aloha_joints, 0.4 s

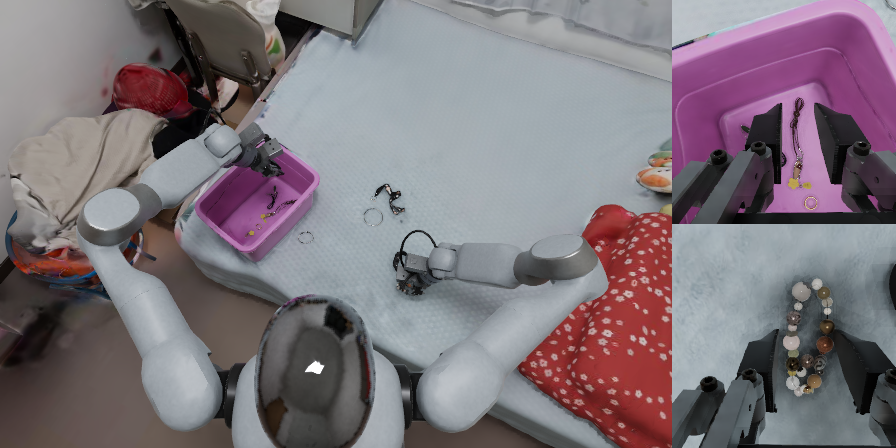R joints 32 39 -119 98 51 -19 -17, 357 -277 12, 3 17 -98, 98 -19 0, 37. L joints -38 -56 94 -67 -77 27 32, 665 146 236, 28 -41 -86, -84 -54 -2, 23. Camera -29 -13 1337, 42 -2 -91, 1 -100 2
[-0.670, -0.982, 1.633, -1.176, -1.347, 0.475, 0.553, 0.24, 0.565, 0.683, -2.084, 1.702, 0.889, -0.323, -0.303, 0.38]

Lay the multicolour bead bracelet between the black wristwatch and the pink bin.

[-0.670, -0.982, 1.633, -1.176, -1.347, 0.475, 0.553, 0.24, 0.564, 0.684, -2.085, 1.695, 0.887, -0.319, -0.307, 0.19]
